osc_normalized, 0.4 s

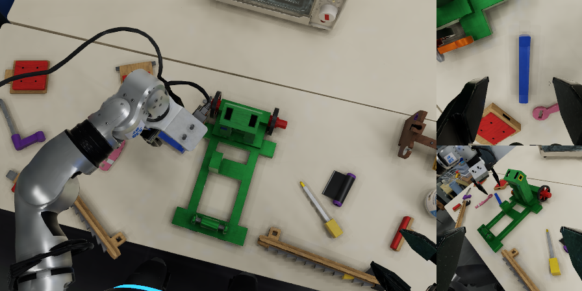R 205 -273 218, 53 81 -25, 68 -58 -46, 81. L 344 100 78, -1 -11 -99, -92 40 -3, 58. Camera 143 -40 808, 25 6 -97, 23 -97 0

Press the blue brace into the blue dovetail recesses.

[0.000, 0.000, 0.000, 0.000, 0.000, 0.000, -1.00, -0.006, 0.047, -0.020, 0.092, 0.002, -0.005, -0.44]
